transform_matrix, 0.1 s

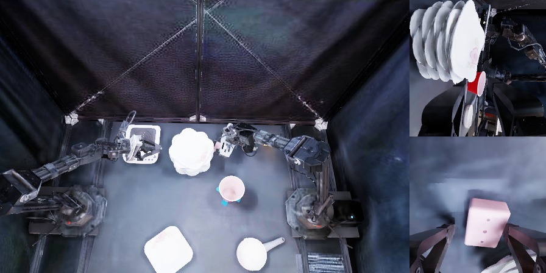R 296 -105 13, 7 23 -97, -96 29 -1, 61. L 207 155 187, 23 -89 -40, 9 -39 92, 23. Camera -236 5 1243, 43 -3 -90, 1 -100 3
right matrix: -0.279 -0.958 0.074 0.296 -0.930 0.288 0.229 -0.105 -0.240 -0.005 -0.971 0.013; gripper: 0.061
left matrix: 0.969 0.095 0.230 0.207 0.249 -0.385 -0.889 0.155 0.004 0.918 -0.397 0.187; gripper: 0.023

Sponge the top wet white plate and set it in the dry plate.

right matrix: -0.282 -0.956 0.079 0.295 -0.927 0.292 0.234 -0.104 -0.247 -0.007 -0.969 0.017
left matrix: 0.969 0.097 0.229 0.207 0.249 -0.386 -0.889 0.155 0.002 0.918 -0.398 0.187; gripper: 0.022
